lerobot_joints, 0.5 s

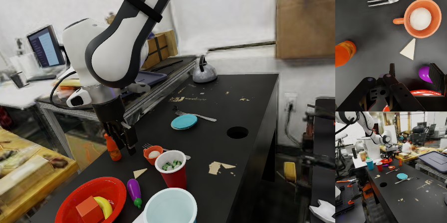R joints 7 41 13 -94 -13 133 -52, 650 222 98, -1 -1 -100, -97 24 1, 54. Camera 231 542 445, 53 -71 -46, -84 -49 -22
{"j1.pos": 7.3, "j2.pos": 41.3, "j3.pos": 13.3, "j4.pos": -93.9, "j5.pos": -12.5, "j6.pos": 133.4, "j7.pos": -51.9, "grip.pos": 61}

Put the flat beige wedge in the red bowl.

{"j1.pos": 7.5, "j2.pos": 43.1, "j3.pos": 12.9, "j4.pos": -94.7, "j5.pos": -12.7, "j6.pos": 136.2, "j7.pos": -51.7, "grip.pos": 60}
